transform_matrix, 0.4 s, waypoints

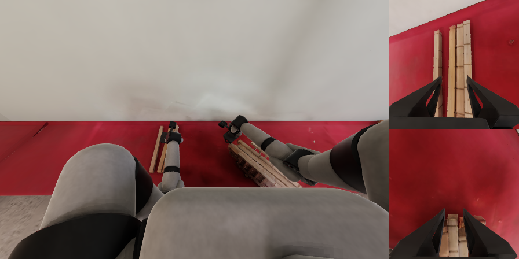R 571 -173 99, 28 5 -96, 61 -78 14, 37. L 575 235 101, 60 24 -77, -3 -95 -32, 53. Base. Camera 65 60 717, 70 0 -72, 0 -100 0
right matrix: 0.745 0.606 0.278 0.571 0.619 -0.784 0.047 -0.173 0.246 0.137 -0.960 0.099; gripper: 0.037
left matrix: 0.801 -0.032 0.597 0.575 -0.214 -0.948 0.237 0.235 0.559 -0.318 -0.766 0.101; gripper: 0.053
base: 0.000 0.000 0.000

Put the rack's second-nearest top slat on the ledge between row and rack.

right matrix: 0.747 0.605 0.274 0.566 0.619 -0.784 0.046 -0.175 0.243 0.135 -0.961 0.077; gripper: 0.038
left matrix: 0.809 -0.024 0.587 0.549 -0.139 -0.978 0.153 0.288 0.570 -0.205 -0.795 0.146; gripper: 0.054
